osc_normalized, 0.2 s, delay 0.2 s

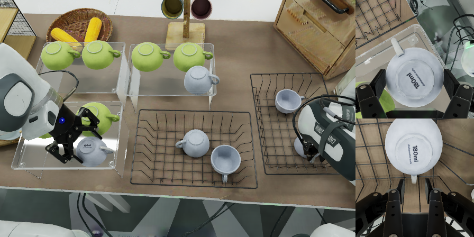R 311 -384 48, -14 0 -99, -1 -100 0, 36. L 256 284 165, -19 -34 -92, -89 46 1, 79. Camera -8 4 855, 47 6 -88, 6 -100 -3

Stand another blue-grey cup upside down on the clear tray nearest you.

[-0.003, 0.002, -0.027, 0.000, 0.000, 0.000, 0.19, 0.000, 0.000, 0.000, 0.000, 0.000, 0.000, 0.02]
